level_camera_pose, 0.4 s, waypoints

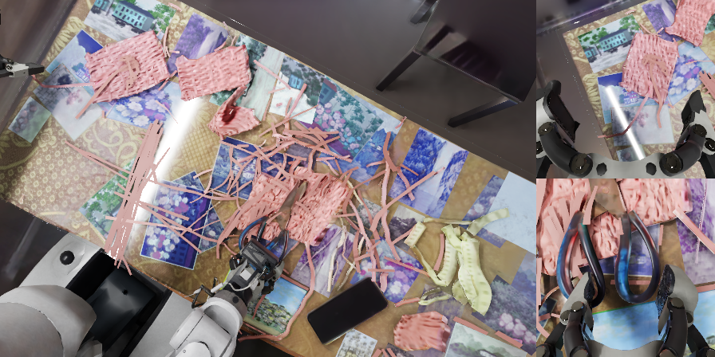R -5 858 -132, 45 70 54, 79 -4 -61, 73. L -459 689 294, 64 59 50, 62 -2 -78, 121. Camera 879, 0 100 5, 100 0 0
R499715217545570554579496439073 L385672324564559550562498422121

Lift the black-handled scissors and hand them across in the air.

R499715218545570555580496439061
